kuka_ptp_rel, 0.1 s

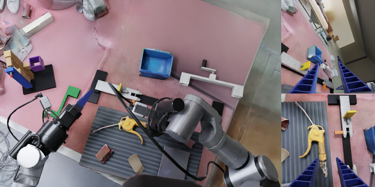R joints -51 -26 36 -110 -52 94 -104, 363 16 151, 15 42 -89, 98 -20 8, 44. L joints 18 32 5 -117 113 22 106, 412 238 215, 91 -42 -6, -12 -40 91, 47. Camera 137 17 1105, 31 4 -95, 13 -99 0

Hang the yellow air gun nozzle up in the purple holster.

R: PTP_REL {A1 -0.88, A2 0.54, A3 0.42, A4 1.10, A5 -0.34, A6 0.28, A7 -0.68}
R: GRIP(43.0)
L: GRIP(47.1)
